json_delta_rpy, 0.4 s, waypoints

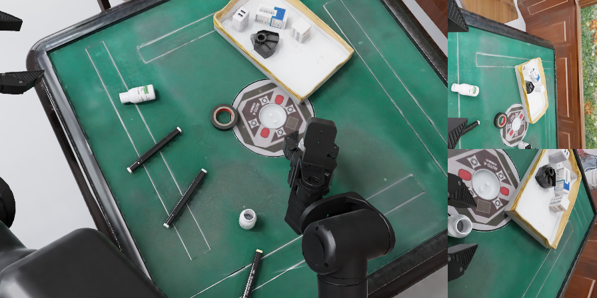R 530 -1 66, 61 35 -71, 50 -87 0, 53. L 265 456 254, 76 -27 -59, -36 -93 -3, 108. Camera 166 -80 968, 24 21 -95, 67 -74 0

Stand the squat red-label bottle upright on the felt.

{"right": {"position": {"x": -0.5, "y": -0.1, "z": -2.3}, "rotation": {"roll": 0.1, "pitch": 0.2, "yaw": 0.1}, "grip": 0.45}}
